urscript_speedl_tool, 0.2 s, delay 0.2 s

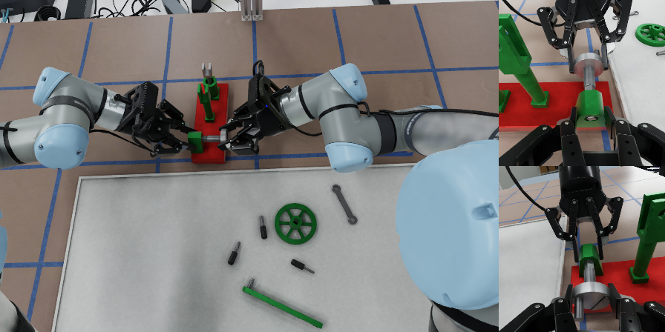R -84 723 393, -83 56 -5, 3 14 99, 46. L -161 732 395, 74 67 -2, -2 0 -100, 38. Camera 792, -3 91 41, 100 4 0

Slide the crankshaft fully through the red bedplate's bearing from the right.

speedl(in_tool([0.004, -0.001, 0.005, 0.00, 0.00, 0.00]), a=5) # right
rq_move(237) # right
speedl(in_tool([0.000, 0.000, 0.000, 0.00, 0.00, 0.00]), a=5) # left
rq_move(255) # left
